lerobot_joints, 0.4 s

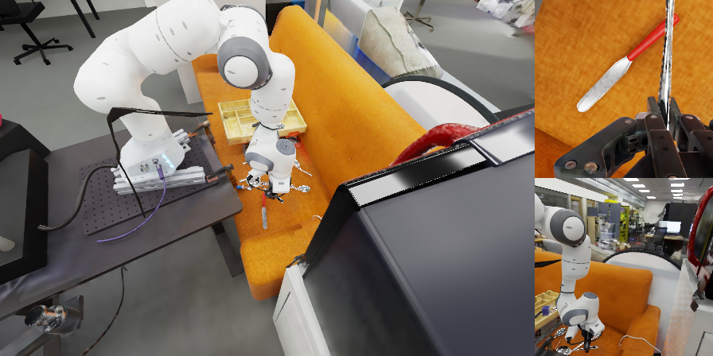R joints -29 64 3 -124 14 184 27, 362 -183 117, -7 8 -99, 94 34 -4, 12. Camera 78 -663 1038, 27 52 -81, 89 -46 0
{"j1.pos": -28.7, "j2.pos": 64.0, "j3.pos": 2.6, "j4.pos": -124.4, "j5.pos": 14.5, "j6.pos": 183.6, "j7.pos": 27.0, "grip.pos": 13}

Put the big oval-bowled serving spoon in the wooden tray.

{"j1.pos": -25.5, "j2.pos": 62.0, "j3.pos": 3.0, "j4.pos": -125.8, "j5.pos": 14.3, "j6.pos": 183.4, "j7.pos": 26.8, "grip.pos": 0}
